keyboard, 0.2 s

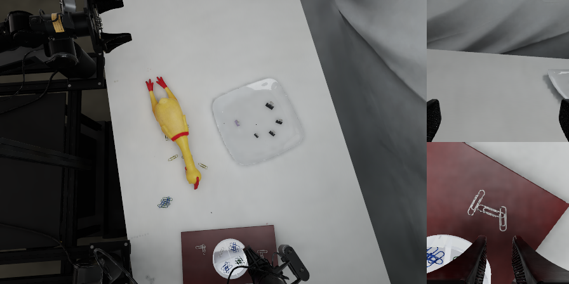R 126 709 -204, 0 100 0, 54 0 -84, 22. L -233 561 429, 95 18 26, 27 -5 -96, 100. Camera 757, 0 98 19, 100 0 0

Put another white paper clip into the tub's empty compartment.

R> x1
